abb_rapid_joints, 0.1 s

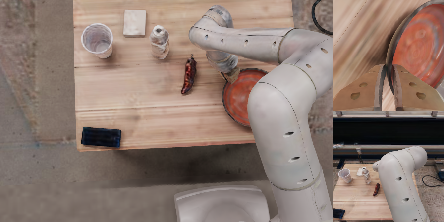R joints 22 52 18 84 -13 76 -82, 519 -58 42, -38 -30 -88, -70 -53 48, 8. Camera 258 187 1245, 14 -1 -99, -10 -99 0
MoveAbsJ [22.0,51.5,17.6,84.1,-13.0,76.2,-81.7], vmax, fine, tool0;
g_MoveTo 8.4;

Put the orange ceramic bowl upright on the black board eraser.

MoveAbsJ [22.4,48.2,18.0,84.9,-11.7,78.8,-81.3], vmax, fine, tool0;
g_MoveTo 0.0;
